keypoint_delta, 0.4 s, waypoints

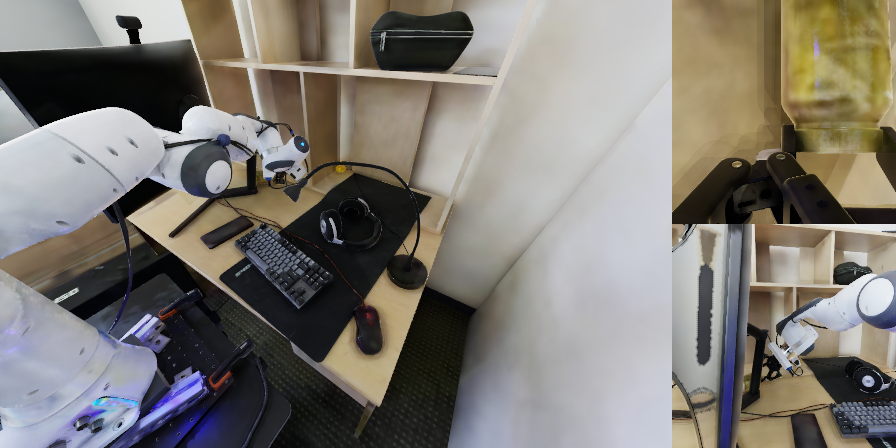R -308 516 977, -53 66 53, -9 -67 74, 52. Camera 554, 0 65 76, 100 0 0

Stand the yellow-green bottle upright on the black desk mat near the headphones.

R498503502497474530505528471
